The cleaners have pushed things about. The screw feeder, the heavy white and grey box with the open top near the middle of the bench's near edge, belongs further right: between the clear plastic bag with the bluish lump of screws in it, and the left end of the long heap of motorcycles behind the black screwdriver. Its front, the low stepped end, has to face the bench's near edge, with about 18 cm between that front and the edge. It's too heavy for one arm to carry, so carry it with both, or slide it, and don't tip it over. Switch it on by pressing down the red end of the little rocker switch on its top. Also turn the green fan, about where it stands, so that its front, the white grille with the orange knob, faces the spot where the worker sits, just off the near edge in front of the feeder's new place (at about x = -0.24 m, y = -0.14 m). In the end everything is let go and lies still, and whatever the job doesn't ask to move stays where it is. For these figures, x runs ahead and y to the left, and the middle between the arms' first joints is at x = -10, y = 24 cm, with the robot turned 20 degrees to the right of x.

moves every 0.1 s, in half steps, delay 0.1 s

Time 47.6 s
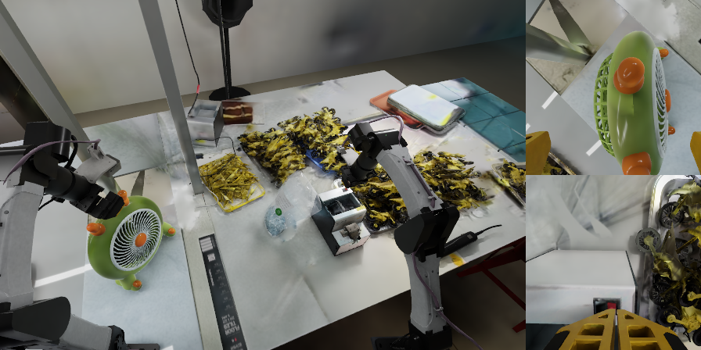C550 R580673388493598517593501537000 L403636342500592539590518459093

R503502488
R503496488
R503500486
R503508486
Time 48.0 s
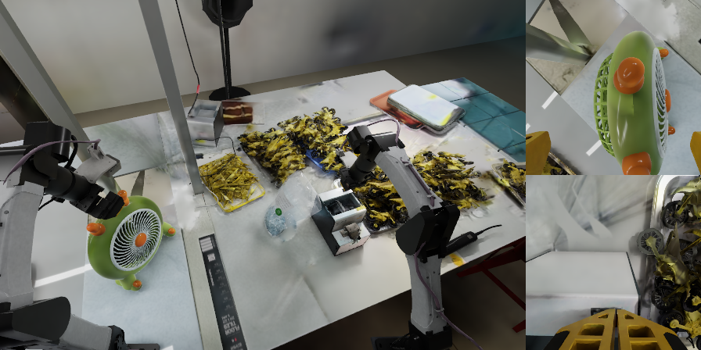C550 R580675388493598517593501537000 L403636342500592539590518459093

R503514486497500497500
R511540486485500492500
R520566486478500491500
R529590490470500487500
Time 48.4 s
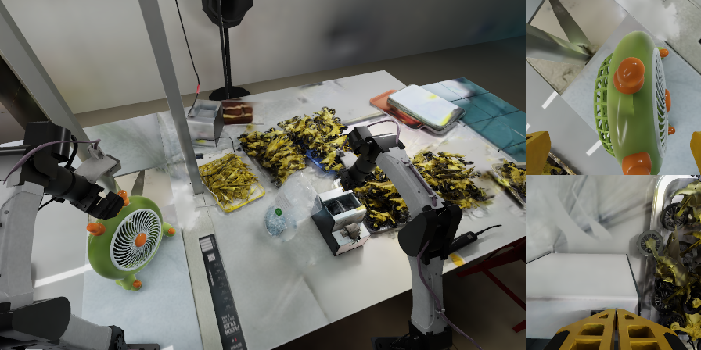C550 R580676388492598518593500537000 L403636342500592539590518459093

R538614495463500483500
R534614494464500486500
R533612491468500486500
R527582490480500489500
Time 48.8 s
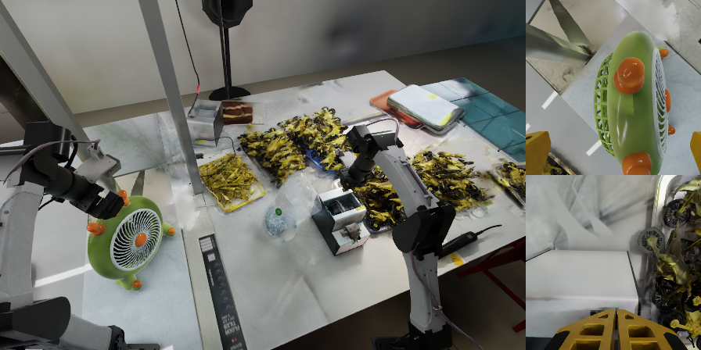C550 R580676388492599515593501537000 L403636342500592539590518459093

R523552489489500493500
R519524490497500497500
R512496491504500499500
R511478488
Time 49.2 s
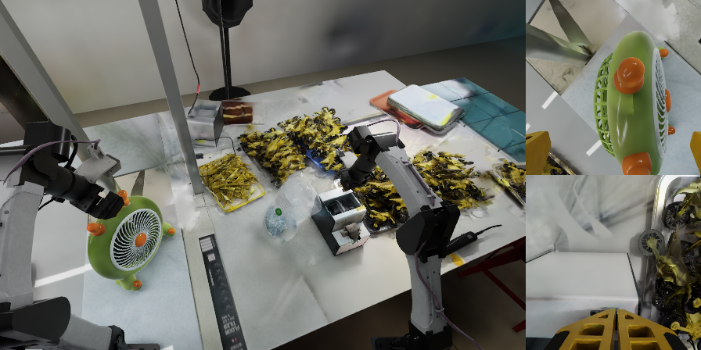C550 R580676388492598517593501537000 L403636342500592539590518459093

R509460488
R512436468506502499514
R511424461516502502509
R516434440526504504525
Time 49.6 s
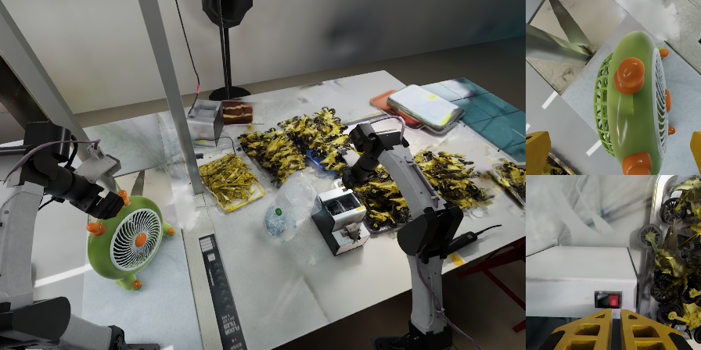C550 R581672386492598517593501537007 L403636342500592539590518459093

R517430434539508509519
R522436425543508510531
R524450421539510511522
R519476443521508505510
